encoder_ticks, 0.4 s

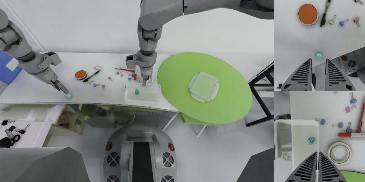R joints 48 -17 -112 -96 75 -69 20, 440 -18 64, -1 -1 -100, 100 -9 -1, 4. L joints -60 85 123 -107 -75 77 -13, 391 453 77, 0 0 -100, -42 -91 0, 46. Base. Head 0 57. Camera 45 25 608, 54 0 -84, 0 -100 0
2596,1859,777,950,2897,1262,2278,4,1361,3013,3444,831,1197,2925,1902,46,0,0,2048,2048,2702

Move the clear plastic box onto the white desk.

2597,1865,771,956,2900,1273,2271,0,1361,3013,3444,831,1197,2925,1902,45,0,0,2048,2048,2702
